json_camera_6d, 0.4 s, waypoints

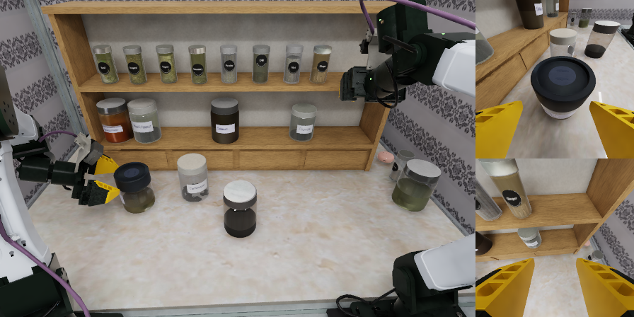R 283 -150 621, 8 -3 100, 100 4 -8, 58. L -316 54 702, 85 17 50, 33 55 -77, 92. Camera 530, 0 -82 -57
{"right": {"position": [0.283, -0.150, 0.621], "rotation": [0.038, -0.999, -0.036, 0.996, 0.040, -0.079], "gripper": 0.058}, "left": {"position": [-0.316, 0.054, 0.702], "rotation": [0.406, -0.816, -0.411, 0.333, 0.551, -0.765], "gripper": 0.092}}

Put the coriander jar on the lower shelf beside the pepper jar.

{"right": {"position": [0.283, -0.150, 0.621], "rotation": [0.037, -0.999, -0.035, 0.996, 0.040, -0.079], "gripper": 0.058}, "left": {"position": [-0.283, 0.083, 0.735], "rotation": [0.254, -0.819, -0.515, 0.330, 0.574, -0.750], "gripper": 0.093}}
